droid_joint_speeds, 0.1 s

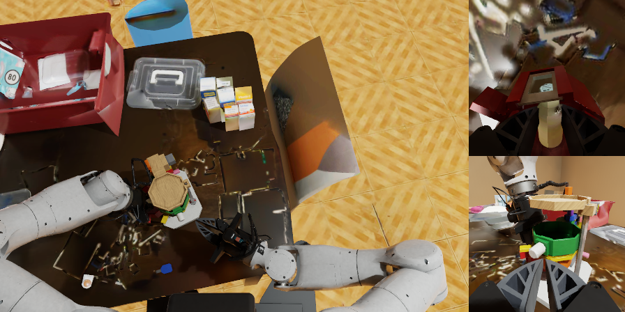R joints -38 -38 -23 -121 41 -17 -26, 291 69 150, 49 86 -18, 87 -49 2, 4. L joints -19 -32 59 -105 108 -28 12, 378 246 55, 16 -23 -96, 84 54 1, 28. Camera 69 -40 1194, 38 2 -92, 1 -100 -1

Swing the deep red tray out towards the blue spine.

[0.00, 0.00, 0.00, 0.00, 0.00, 0.00, 0.00, 0.97, 0.05, -0.03, -0.01, 0.03, -0.02, 0.03, -0.02, 0.75]
